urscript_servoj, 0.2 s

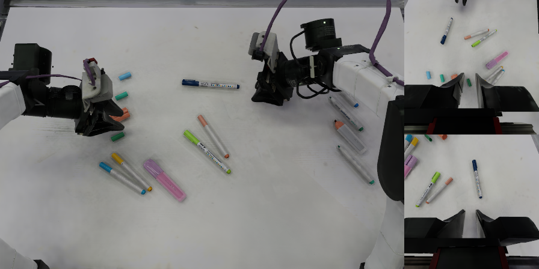R joints 10 121 85 -25 -46 -54, 443 -119 67, 19 78 -60, 97 -25 -2, 25. L joints 2 103 66 -40 61 74, 351 186 104, 14 -86 -49, -98 -17 2, 32. Camera 4 1 802, 41 1 -91, 1 -100 -1
servoj([0.1756, 2.1113, 1.4804, -0.4407, -0.8113, -0.9354]) # right
rq_move(185) # right
servoj([0.0338, 1.8055, 1.1566, -0.6996, 1.0568, 1.2874]) # left
rq_move(167) # left

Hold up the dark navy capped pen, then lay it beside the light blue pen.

servoj([0.2399, 2.2515, 1.7310, -0.5826, -0.8151, -0.9816]) # right
rq_move(184) # right
rq_move(165) # left
